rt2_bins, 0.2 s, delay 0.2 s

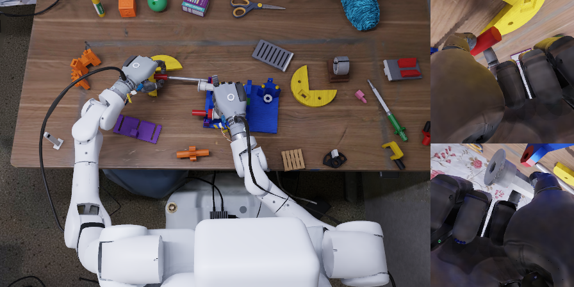R 524 39 119, 62 12 -77, -78 15 -61, 19, tips -54 -154 228, -53 -180 228, -25 -142 130, -7 -150 124, 12 -154 121. L 591 214 70, 24 -29 -93, 95 -10 28, 15, tips -50 153 224, -52 177 225, -20 146 129, -1 148 123, 18 153 118. Camera -14 54 1279, 29 -1 -96, -2 -100 0

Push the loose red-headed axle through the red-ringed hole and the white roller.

0 133 119 121 127 136 132 255 128 128 128 128 128 128 128 128 128 128 128 128 128 128 128 128 126 128 128 128 128 255 128 128 128 128 128 128 128 128 128 128 128 128 128 128 128
